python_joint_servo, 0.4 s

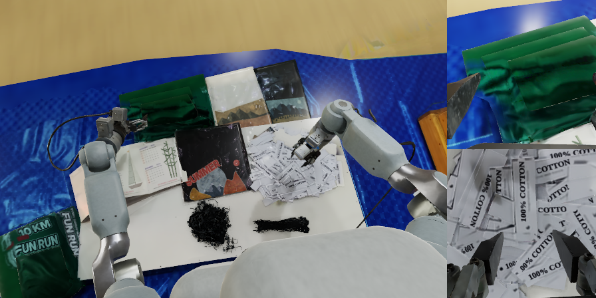R joints -28 46 -23 69 -21 20 -75, 413 -277 116, -16 24 -96, 83 56 0, 53. L joints 49 -70 -38 -71 -1 30 32, 660 337 222, 78 -22 -58, -25 -97 3, 101. Camera 103 66 1190, 35 -5 -94, -14 -99 0
right.servo_j([-0.487, 0.801, -0.404, 1.207, -0.371, 0.357, -1.316])
right.gripper.move(0.053)
left.servo_j([0.851, -1.216, -0.656, -1.245, -0.016, 0.517, 0.560])
left.gripper.move(0.101)

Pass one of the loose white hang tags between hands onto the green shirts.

right.servo_j([-0.492, 0.810, -0.414, 1.189, -0.383, 0.359, -1.295])
right.gripper.move(0.052)
